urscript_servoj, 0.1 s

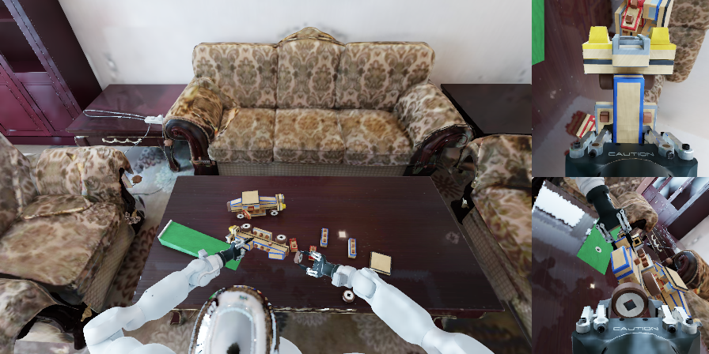R joints -26 19 -32 101 15 19 -15, 496 -158 183, 54 75 -38, 74 -20 65, 51. L joints 22 -42 35 -87 -159 10 1, 598 57 142, 66 -70 -26, 36 0 93, 31. Camera -81 -59 1262, 70 4 -71, 3 -100 -3
servoj([-0.4598, 0.3240, -0.5594, 1.7587, 0.2671, 0.3348, -0.2544]) # right
rq_move(125) # right
servoj([0.3874, -0.7306, 0.6195, -1.5220, -2.7703, 0.1755, 0.0197]) # left
rq_move(176) # left

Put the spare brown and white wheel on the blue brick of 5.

servoj([-0.4569, 0.3668, -0.5573, 1.7532, 0.2660, 0.3136, -0.2374]) # right
rq_move(228) # right
rq_move(255) # left
